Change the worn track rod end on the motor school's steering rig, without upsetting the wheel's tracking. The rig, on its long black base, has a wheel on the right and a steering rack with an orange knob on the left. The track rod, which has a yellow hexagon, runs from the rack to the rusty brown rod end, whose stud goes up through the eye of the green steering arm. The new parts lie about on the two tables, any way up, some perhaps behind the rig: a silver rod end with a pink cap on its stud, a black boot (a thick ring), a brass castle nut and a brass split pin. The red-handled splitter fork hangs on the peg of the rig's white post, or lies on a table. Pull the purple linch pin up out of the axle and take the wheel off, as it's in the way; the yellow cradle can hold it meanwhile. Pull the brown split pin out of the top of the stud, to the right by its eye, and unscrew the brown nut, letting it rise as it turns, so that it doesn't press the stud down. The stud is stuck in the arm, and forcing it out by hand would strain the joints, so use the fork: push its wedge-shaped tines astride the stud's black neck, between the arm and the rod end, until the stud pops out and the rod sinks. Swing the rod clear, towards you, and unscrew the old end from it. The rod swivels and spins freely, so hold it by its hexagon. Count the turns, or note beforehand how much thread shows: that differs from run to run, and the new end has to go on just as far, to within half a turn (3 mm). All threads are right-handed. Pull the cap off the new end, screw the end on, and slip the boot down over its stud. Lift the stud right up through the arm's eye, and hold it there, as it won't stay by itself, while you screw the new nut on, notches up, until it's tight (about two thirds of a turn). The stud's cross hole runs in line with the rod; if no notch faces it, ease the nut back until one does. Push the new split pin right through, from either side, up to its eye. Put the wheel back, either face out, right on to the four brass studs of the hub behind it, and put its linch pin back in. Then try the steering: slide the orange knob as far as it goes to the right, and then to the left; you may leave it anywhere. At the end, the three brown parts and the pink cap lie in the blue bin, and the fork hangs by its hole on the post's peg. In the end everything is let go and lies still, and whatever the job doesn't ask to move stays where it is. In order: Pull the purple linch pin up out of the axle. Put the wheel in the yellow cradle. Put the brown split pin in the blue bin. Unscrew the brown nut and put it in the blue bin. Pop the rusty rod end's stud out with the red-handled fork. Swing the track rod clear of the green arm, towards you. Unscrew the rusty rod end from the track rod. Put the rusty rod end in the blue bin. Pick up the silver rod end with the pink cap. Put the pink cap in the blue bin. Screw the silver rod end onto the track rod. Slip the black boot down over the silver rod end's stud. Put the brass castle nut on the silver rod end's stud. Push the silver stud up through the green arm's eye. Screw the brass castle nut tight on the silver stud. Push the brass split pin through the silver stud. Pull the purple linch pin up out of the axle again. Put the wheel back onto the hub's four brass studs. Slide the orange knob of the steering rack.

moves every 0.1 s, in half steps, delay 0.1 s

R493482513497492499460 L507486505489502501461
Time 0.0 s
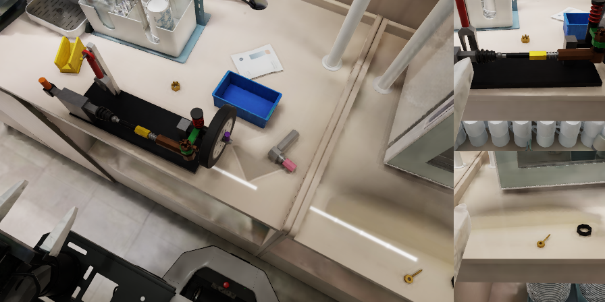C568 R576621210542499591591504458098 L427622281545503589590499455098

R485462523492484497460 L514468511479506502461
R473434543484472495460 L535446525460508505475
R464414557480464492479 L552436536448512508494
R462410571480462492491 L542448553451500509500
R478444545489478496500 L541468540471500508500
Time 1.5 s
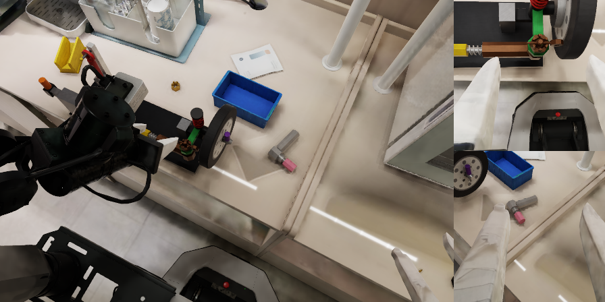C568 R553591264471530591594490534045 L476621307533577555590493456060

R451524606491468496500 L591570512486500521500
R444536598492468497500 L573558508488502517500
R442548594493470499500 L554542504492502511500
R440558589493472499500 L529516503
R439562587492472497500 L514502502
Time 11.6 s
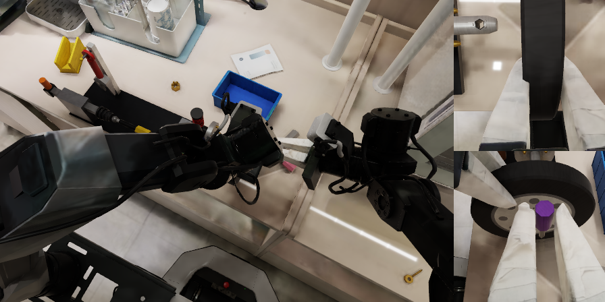C568 R521633308420542543547500588012 L507644308524586544590498456022

L499492507
L499498503
hold
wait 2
L502486499
L504470498
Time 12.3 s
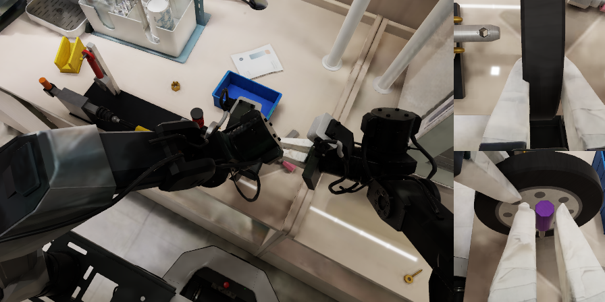C568 R521633308420542543547500588012 L507642308524586545590498456022

L502442486
L495424473
L481412449
L472410431
L459410424
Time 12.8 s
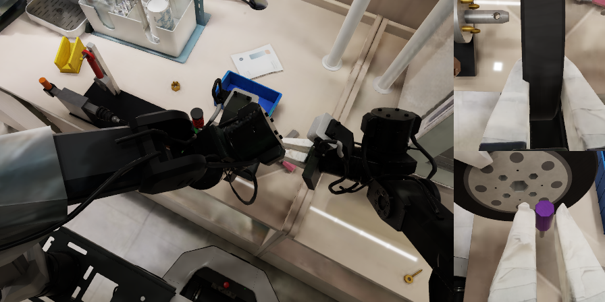C568 R521633308420542543547500588012 L503627301523586545590498457022

L457410428501500497490
R491502505 L443414441
R484504508 L435416452501498497490
R462508522 L415426478501494497490
R442512532499498498490 L407432498501494497490
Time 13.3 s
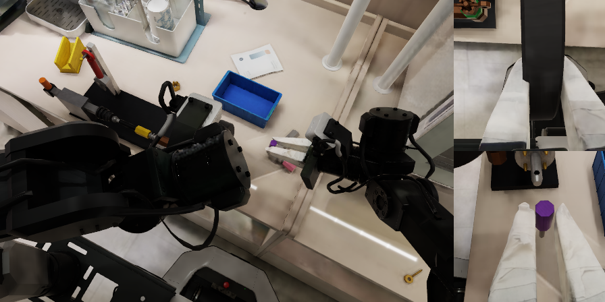C568 R519634309420542543548501588012 L488607288522586546591498459022

R430514535 L397450523502490499490
R430512535 L395464540502488499490
R433512536 L397478553500488500490
R433512536 L398484559498488501490
R453516526 L399490567499484498490
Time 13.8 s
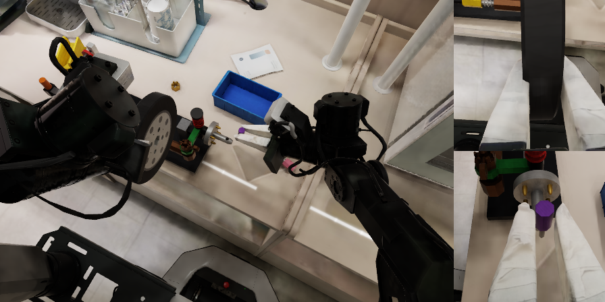C568 R503636318420542542547500588012 L463599297519586548594499465022

R472522516 L401492570501484497490
R490516507 L403492574500484500490
R498506505 L404492576500484500490
R502502504 L407494577499484498490
R502500504 L405494578501484497490
